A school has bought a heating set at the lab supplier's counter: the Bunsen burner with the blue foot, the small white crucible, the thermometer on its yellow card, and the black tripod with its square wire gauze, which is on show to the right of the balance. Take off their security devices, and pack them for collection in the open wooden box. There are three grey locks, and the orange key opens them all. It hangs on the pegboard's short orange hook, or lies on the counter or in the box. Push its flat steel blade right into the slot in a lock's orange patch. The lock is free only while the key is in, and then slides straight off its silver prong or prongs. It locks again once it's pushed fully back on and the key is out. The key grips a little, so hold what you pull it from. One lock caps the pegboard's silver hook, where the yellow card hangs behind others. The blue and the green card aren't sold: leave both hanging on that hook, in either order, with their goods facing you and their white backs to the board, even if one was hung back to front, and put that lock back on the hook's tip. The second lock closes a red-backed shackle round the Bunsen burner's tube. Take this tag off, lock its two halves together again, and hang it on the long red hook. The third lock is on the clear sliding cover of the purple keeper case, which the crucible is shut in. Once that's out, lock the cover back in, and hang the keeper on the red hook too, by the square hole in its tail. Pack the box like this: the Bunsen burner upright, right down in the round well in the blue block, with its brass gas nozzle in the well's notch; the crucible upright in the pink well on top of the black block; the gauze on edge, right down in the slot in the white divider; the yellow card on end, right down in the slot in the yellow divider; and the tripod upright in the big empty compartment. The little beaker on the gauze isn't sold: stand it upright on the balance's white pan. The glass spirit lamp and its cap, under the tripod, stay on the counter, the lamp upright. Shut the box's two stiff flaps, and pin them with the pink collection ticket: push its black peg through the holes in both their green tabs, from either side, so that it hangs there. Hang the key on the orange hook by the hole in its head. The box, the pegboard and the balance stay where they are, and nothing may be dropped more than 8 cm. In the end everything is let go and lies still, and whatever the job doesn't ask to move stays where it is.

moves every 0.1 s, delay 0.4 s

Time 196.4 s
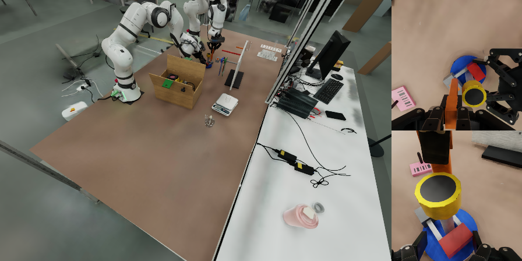C554 R542712610569572511516500401070e441593535 L552684612496599512401498485015e519552700

R492500507
R492500507
R492500507
R492500507
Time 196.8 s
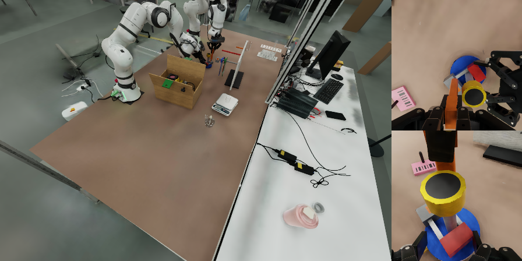C554 R541712611569572511516500401071e441593535 L552684612496599512401498485015e519552700

R491500508
R493500506
R494500505
R495500503
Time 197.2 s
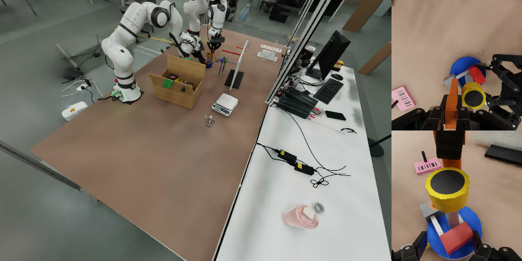C554 R540712612569571511516500401071e441593536 L552684612496599512401498485015e519552700

R496500502
R496500502
R497500502
R498500498
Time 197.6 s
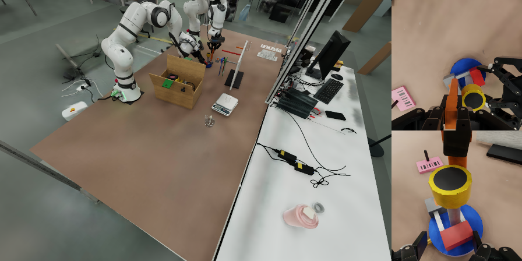C554 R539712613569571511516500401071e440593537 L552684612496599512401498485015e519552700

R501500493
R503499489
R504499487
R504498488
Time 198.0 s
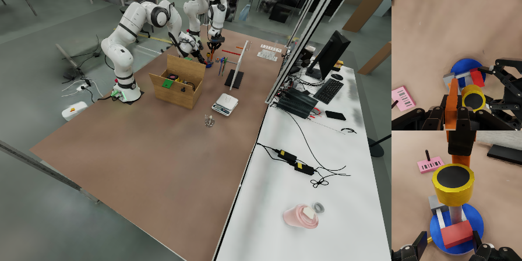C554 R538712614570571510516499401071e440593537 L552684612496599512401498485015e519552700

R503498490
R502497492
R501497493
R501497493
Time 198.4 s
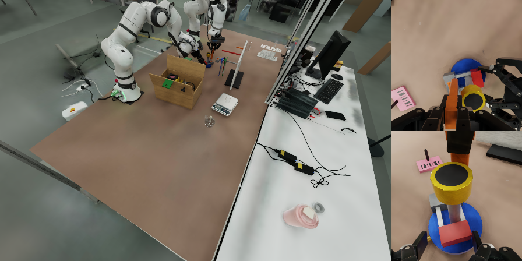C554 R539712613570571510515498401071e440593537 L552684612496599512401498485015e519552700

R501497493
R501497494
R500497496
R499496498
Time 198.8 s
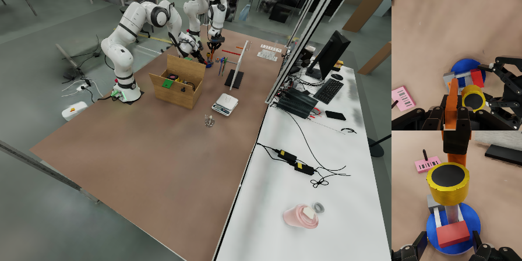C554 R539712613570571509515498401071e440593537 L552684612496599512401498485015e519552700

R499497499
R499498500
hold
hold
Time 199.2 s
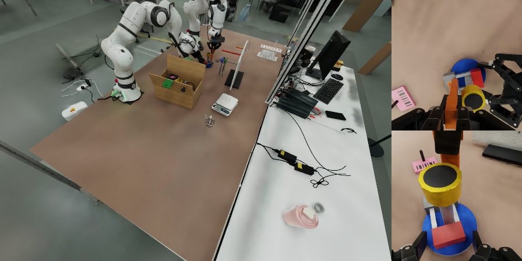C554 R539712611570571509514499401071e440592537 L552684612496599512401498485015e519552700

hold
hold
R501501501500497500500 L503499504
R502501501500494500500 L505498508501500501490
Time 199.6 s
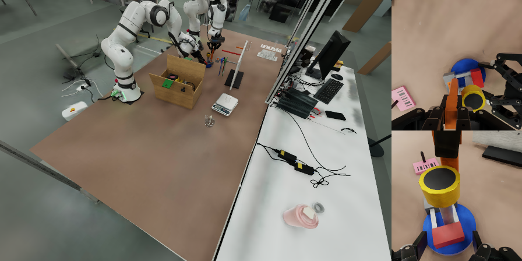C554 R539711611570571510515499401071e439591536 L552684612496599512401498485015e519552700

R503501501500492500500 L506500509
R504500501500491500500 L506501510
R504500502500490500500 L505501508
R505499503500490500500 L503500507
R506498505501490500500 L503499505
R507497506501489499500 L503499504
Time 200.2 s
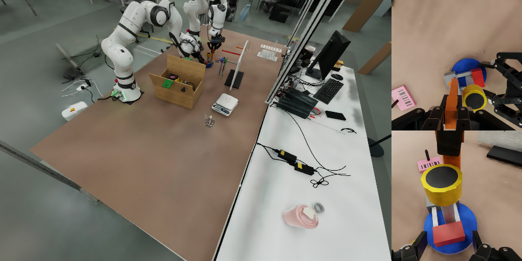C554 R539712611569571514521499402071e440591536 L553684612496599513401498484015e519552700

R507497507501490499500 L503499504
R508498507501491499500 L503499504
R508499508501494499500 L502499504
R507500509501496499500 L502498503
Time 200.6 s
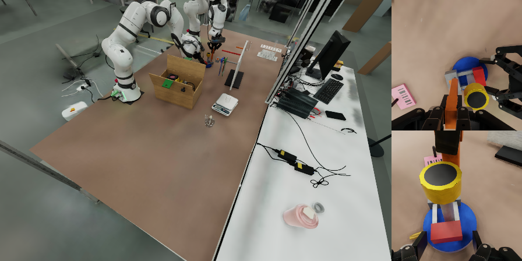C554 R538712610566572521531499405071e442591534 L553685613496599513401498484015e520552700

R506502509 L500498502
R506502510 L499498502
R506503509 L499498501
R506502509 L498498501
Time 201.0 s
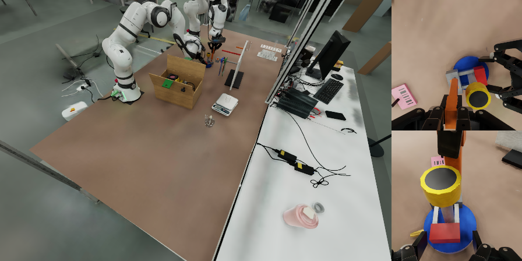C554 R539711610564572527539499408071e443591532 L554685614496599513401498484015e520552700

R505503508501499499460 L498498501
R504504507500500499460 L498498501
R502504505500500500460 L499499501
R501503503500500500460
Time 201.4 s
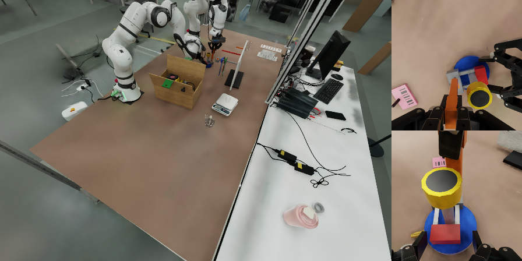C554 R539710610564572527540499408071e443592532 L554685614496599513401498485015e520552700

R500501502500500500460
R499500500500500500460
R499500500500500500460
R499500500500500500460
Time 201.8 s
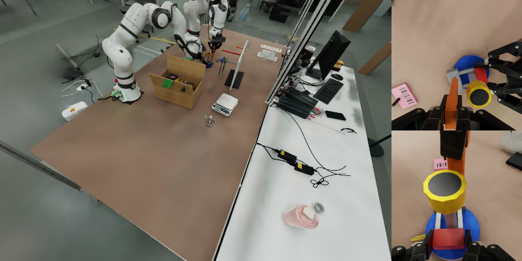C554 R541711612564571528541500409047e444593533 L554685614496599513401498485015e520552700

hold
hold
hold
hold
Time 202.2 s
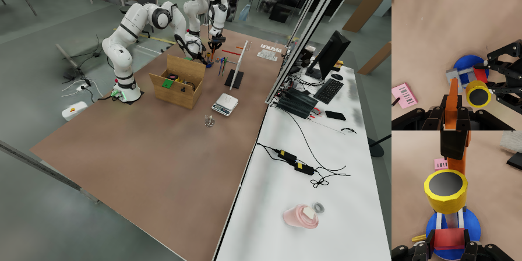C554 R541711612564571528541500409045e444594533 L554685614495599513401497485015e519551700

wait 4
R500499497500503500490
R499498495500505500490
R499498495500509500490
R499498495499511500490
R498498494498512499490
R498499493497512499490
R497499492497512499490
R497499492496512500490
R496499491496511500490
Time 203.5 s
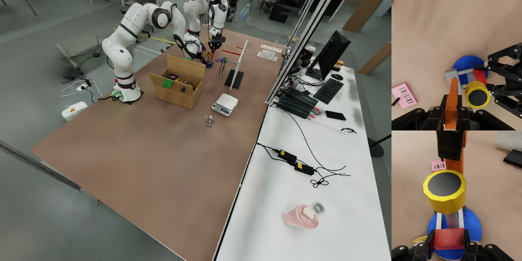C554 R541711613566571526534502406045e443594534 L554685614495599513401497485015e519551700

R496499491496511501490
R496499490496507501490
R497499490496504501490
R497500490496502501490
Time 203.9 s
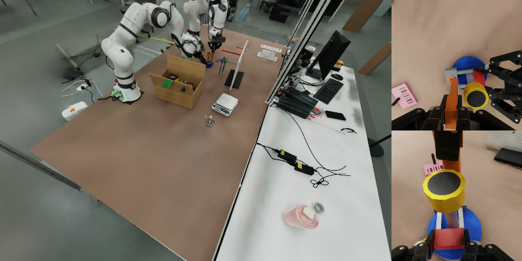C554 R541711614569570518523503403045e441594536 L554685614495599513401497485015e519551700

R497501490496502501490
R497501490496501501490
R497501490496501501490
R497501490497501501490
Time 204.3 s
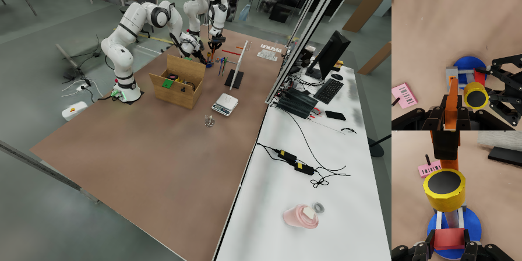C554 R541711614570570513516503401045e440594537 L554685614495599513401497485015e519551700

R497501490497501501490
R497501490497501500490
R497501491
R497501492
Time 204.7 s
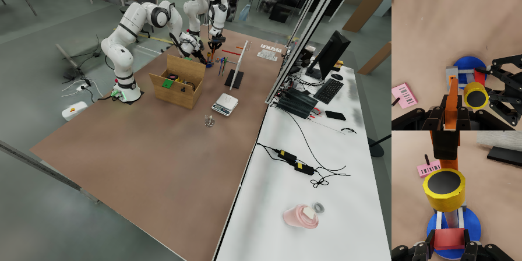C554 R541711614570570512516502401045e440594537 L554685614495599513401497485015e519551700

R497500494
R498500496
R498500498
hold
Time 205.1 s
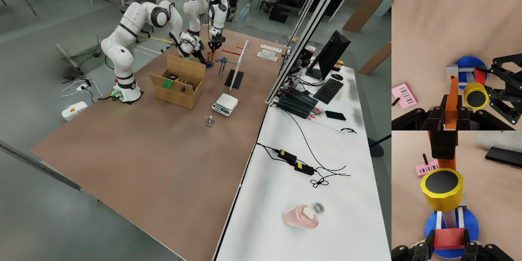C554 R541711613570570511515500401045e440593537 L554685614495599513401497485015e519551700

hold
hold
hold
R502500502 L501500500
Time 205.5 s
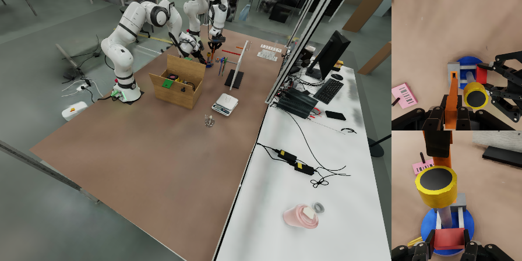C554 R540711611570571510514499401045e440592537 L554685614495599513401497485015e520552700

R503500502 L503500501
R504500502 L504501501
R505500503 L506501502
R505500503 L506501502
R505500503 L505500501
R505500503 L504500501
R505500503 L504500501
R505500503 L504500501
R505500503 L504500501
R505500503 L503500500
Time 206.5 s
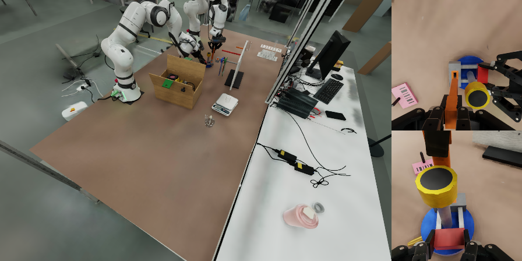C554 R540711611570571510515499401045e440592537 L554685615495599513401497485015e520552700

R505500503 L503500500
R504500503 L502500500
R504500503
R502500503
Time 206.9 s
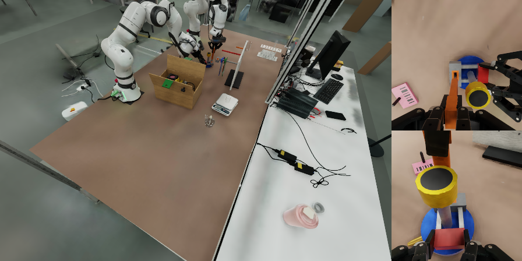C554 R540711611570571510515499401045e440592537 L555685615495599513401497485015e520552700

R501500502
R499500502
R498500502
R498500501
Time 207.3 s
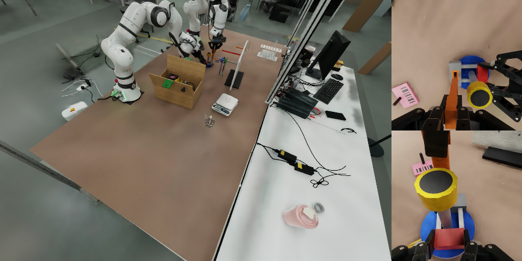C554 R541711611570571510514499401045e440593537 L555685615495599513401497485015e520552700

R498500501
R498500501
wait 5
L500503499
L500506499
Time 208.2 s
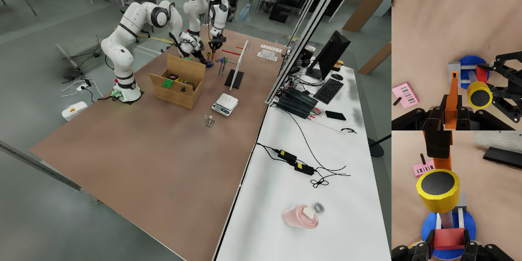C554 R541711612570571510514499401045e440593537 L555685615495599513401497485015e520552700

L500508499
L499509500
L499509500
L499509501
L500509501
L500508501
L499509502
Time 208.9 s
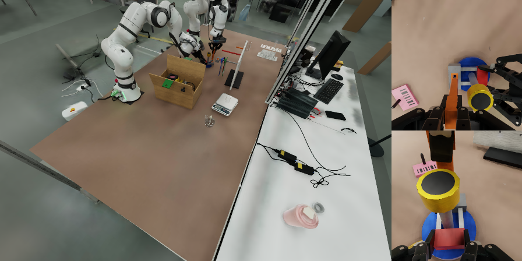C554 R541711612570571510514499401045e440593537 L555686614495599513401497485015e520552699

L498510502
L498508502
L498506502
L498505502
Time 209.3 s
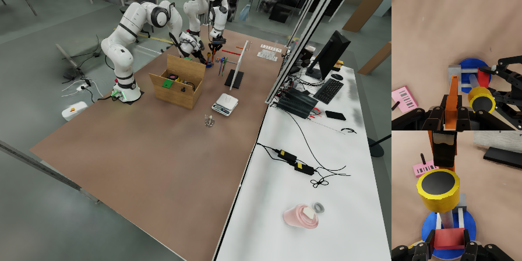C554 R541711612570571510514499401045e440593537 L555688614495599513401497485015e521552698

L499505502
L499505501
L499504501
hold
hold
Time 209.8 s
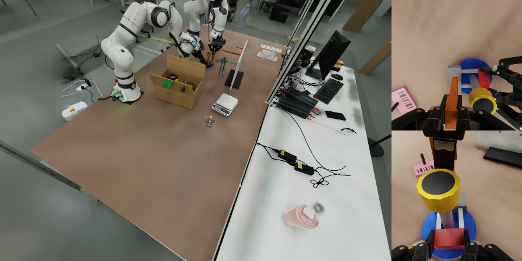C554 R541711612570571510514499401045e440593537 L555689614495599513401497485015e521553697

hold
hold
hold
hold
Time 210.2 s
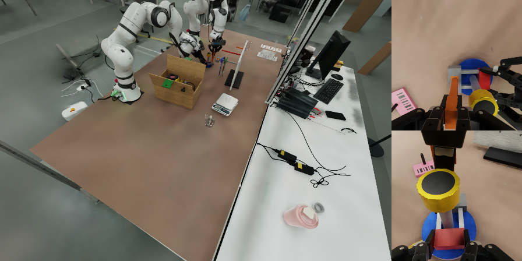C554 R541711612570571510514499401045e440593537 L555691614495599513401497485015e522553697

hold
hold
hold
hold
L499503501
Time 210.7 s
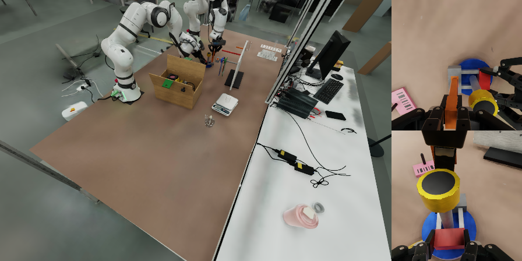C554 R541711612570571510515499401045e440593537 L555691614495599513401497485015e522553697

L498508502500499499490
L498511502500498499490
L498513502500498499490
L499511501
L500508501
L500507500
L500507500
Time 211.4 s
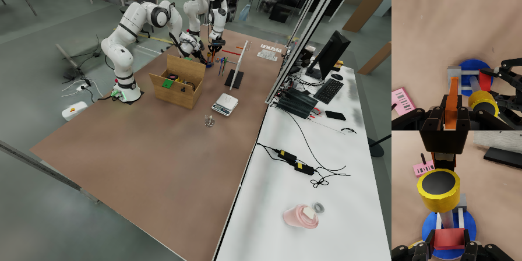C554 R541711612570570510515499401045e440593537 L555692615496599512401498484015e522553697

L500507500
L500507500
L500507500
L500507500
L500507500
L500507500
L500507500
L500507500
L500507500
R496500499 L500503500
R492500498 L500500500
R488500497
R485500497
R483499496
R483499497
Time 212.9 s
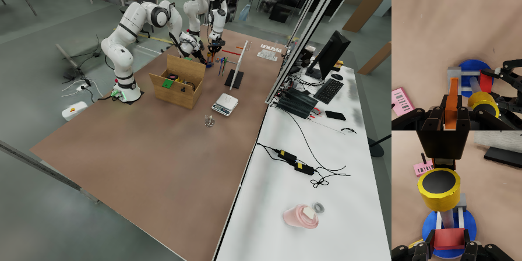C554 R541711612570571510515499401045e440593537 L555693615497599512402499483015e522553697

R481499496
R480499496
R476497496
R472496495
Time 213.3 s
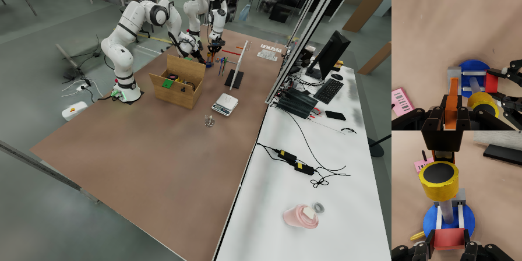C554 R537711611570571511515500401045e439591536 L555693615497599512401499483015e522553697

R472495495
R477489496
R487486498499501497490 L503494506
R496486498500501497490 L505489511
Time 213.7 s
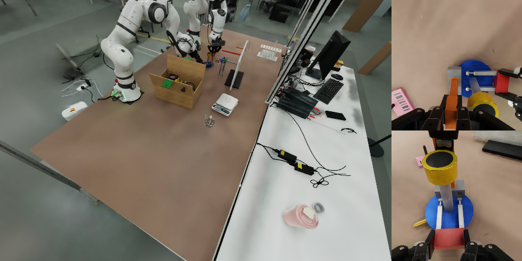C554 R531712610569572511515500401045e436588536 L555693615497599512401499483015e522553697

R502484509500501496490 L508487522
R504483519500501496490 L509485531
R503481531500500496490 L509484539
R501480542500501496490 L509484544497501499490
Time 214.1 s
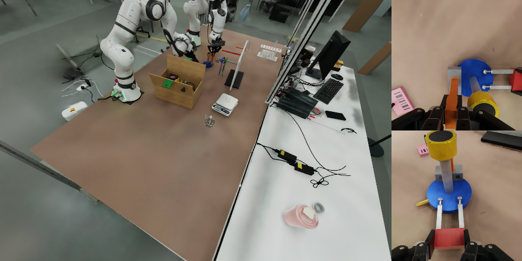C554 R523713609567573511515500401045e433584536 L555693615496599513402499483015e522553697

R509481546499500497490 L508483546497502499490
R516484547498500497490 L508483547496502499490
R527490546498500497490 L507484540496502498490
R535496544498500497490 L506486533496502498490
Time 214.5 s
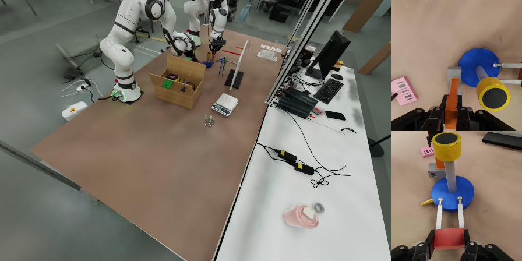C554 R521711611568573511515501401045e432584536 L557692622495599516402498481015e521552700

R540501542 L501487521496503498490
R541503540 L496489510496503498490
R538503532 L494490504496503498490
R535503525 L493491500496503498490
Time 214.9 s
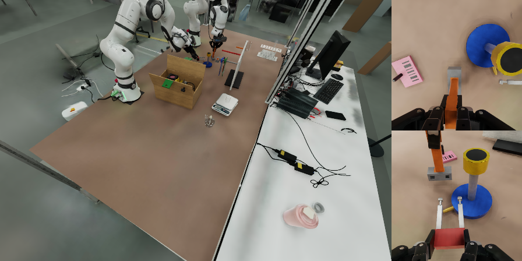C554 R522706622569572511514501401045e432586539 L559691635495599516402498480015e518550708

R527502519 L495491499496502498490
R520501515 L497491498496502498490
R514500513 L499491498496501498490
R511499511 L499491498496501498490
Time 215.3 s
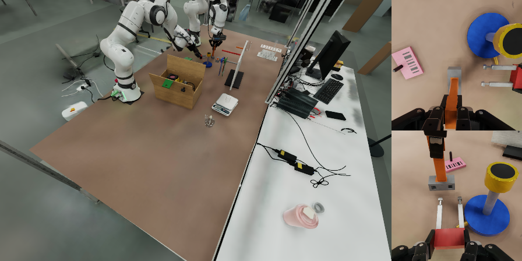C554 R530706630569571510514500401045e435593541 L558690639495599516402498481015e516549712

R510498510 L499491498496501498490
R509498509 L499491498496501498490
R508497508 L500492498496501498490
R506497505 L500494499497501499490
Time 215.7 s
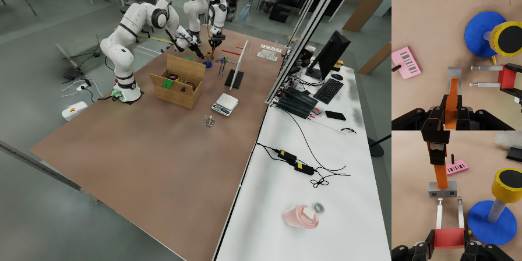C554 R533707631570571510515500401045e437596542 L557690639495599516402498481015e515549713

R504497503 L501497500
R501498501
L501501500
R498499499 L501502500
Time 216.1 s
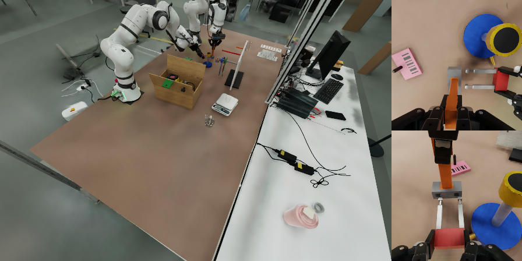C554 R535707633570571509515499401045e438599543 L557688638496599514402499482015e514549715

R498499498 L501502499
R498499498 L500502499
R498499498 L500502498
R498499498 L499502498
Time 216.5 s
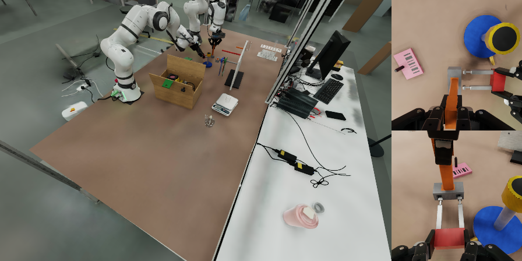C554 R536707634570571510515499401045e438600543 L557687638497599513402499482015e513549716

R498499498 L499502498
R498499498 L500502498
R498499498 L500501498
R498499498 L501501499
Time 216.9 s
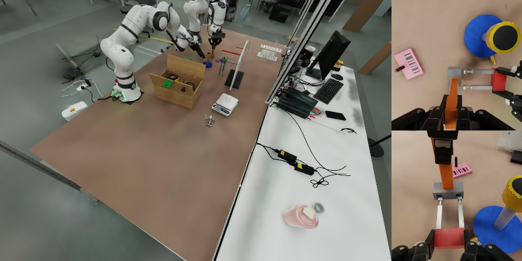C554 R536707634570571510515499401045e438600543 L557687639497599513401499483015e513549716

R498499498
R498499498 L501499498
R499499499 L501499498
R499498499 L501499498
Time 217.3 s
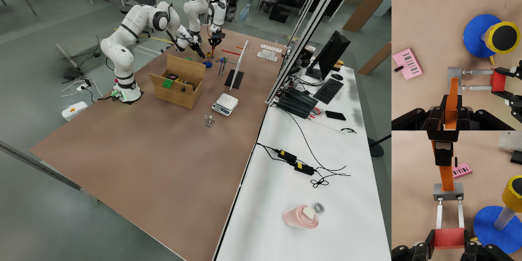C554 R536707634570571510515499401045e438600543 L556688639497599513401499483015e513549716

R499498499
R499498499
hold
hold
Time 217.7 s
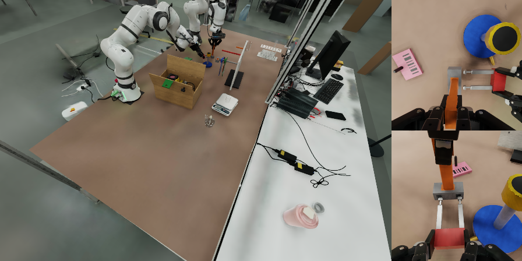C554 R536707634570571510515499401045e438599543 L557688638497599513401499483015e513549716

hold
hold
hold
L497498500500499498490
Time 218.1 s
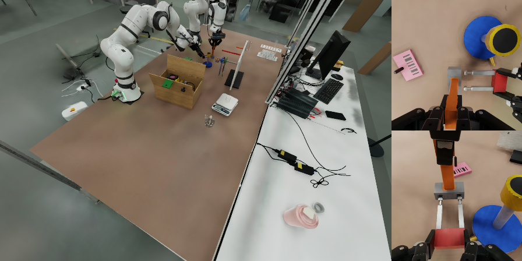C554 R535706634570571510515499401045e438599543 L557688638497599513401499483015e514549715

L494496498500499497490
L494496498500499497490
L496496499500499497490
L498496500500499497490
L499496501500498497490
L500496501500498497490
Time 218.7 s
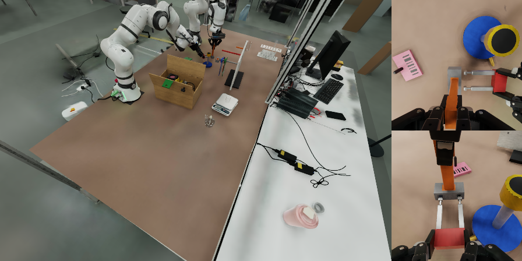C554 R535706634570571510515499401045e438599543 L556688637497599513401499483015e513549715

L500496501
L500496502
L500497502
L499498503
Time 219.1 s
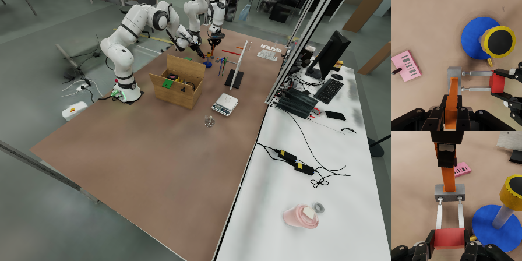C554 R535706634570571510515499401045e438599543 L555688637497599513402499483015e513549715

L499500504
L498501504
L499502503
L499501502
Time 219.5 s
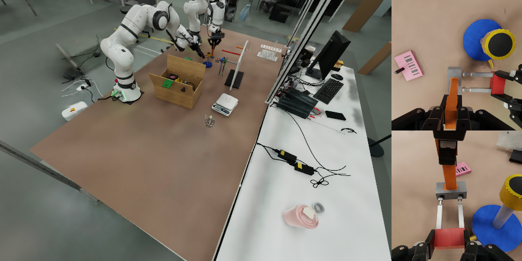C554 R535706634570571510514499401045e438599543 L556687636499599513402502481015e513549716

hold
hold
hold
hold
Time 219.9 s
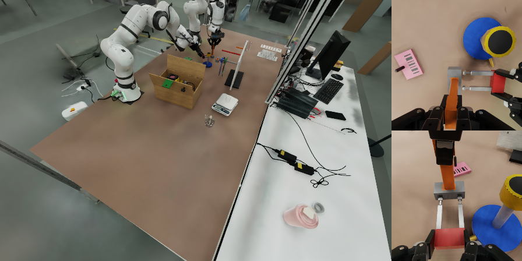C554 R535706634570571510514499401045e438599543 L555687637500599513402502481015e512549717

hold
L500500499500501501490
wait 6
L500500498
L499500498
L499500498
L499500498
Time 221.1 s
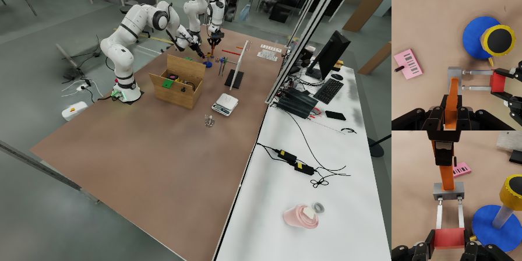C554 R535706634570571510514499401045e438599543 L555687638500599513402502482015e512549717

L498500498
L498500498
L497500498
L497500498
L498501499
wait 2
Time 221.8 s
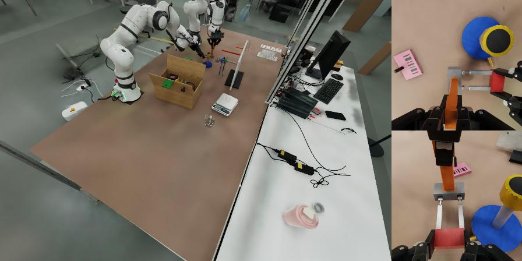C554 R535706634570571510515499401045e438599543 L555687637499599513402502483015e512549717

hold
L497501500
L495501499
L494501499
L493501499
L495501499
L496501499
